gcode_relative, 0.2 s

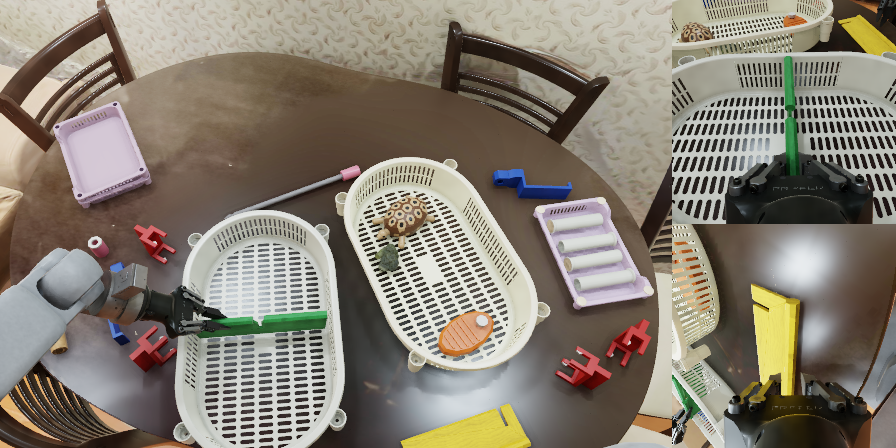R 101 -324 30, 56 50 -66, -76 0 -65, 23. L 477 61 84, -15 -69 -71, -98 22 0, 15. Camera 66 -25 1026, 50 -16 -85, -30 -95 0

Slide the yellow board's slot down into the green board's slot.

T1 G91 G1 X6.3 Y5.8 Z-7.4 A0.0 B0.0 C0.0 S23.0
T2 G91 G1 X-0.4 Y0.4 Z-4.4 A0.0 B0.0 C0.0 S0.0
